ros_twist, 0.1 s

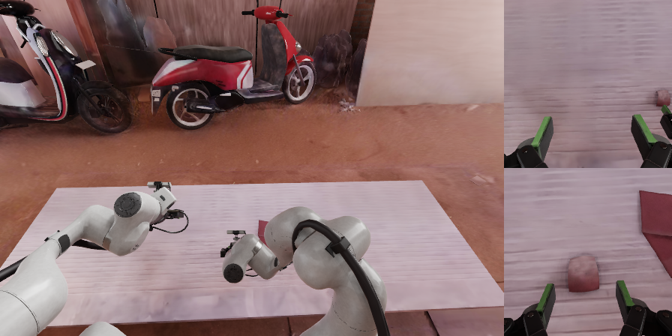R 446 -5 72, 64 -1 -77, 0 -100 1, 75. L 459 269 342, 47 0 -88, 0 -100 0, 91. Camera -81 -31 1159, 70 -5 -71, -4 -100 2

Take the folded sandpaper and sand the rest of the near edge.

right_twist: {linear: {x: 0.001, y: 0.003, z: -0.006}, angular: {x: 0.00, y: 0.00, z: 0.00}}
right_gripper: {position: 0.075}
left_twist: {linear: {x: 0.000, y: 0.000, z: 0.000}, angular: {x: 0.00, y: 0.00, z: 0.00}}
left_gripper: {position: 0.091}
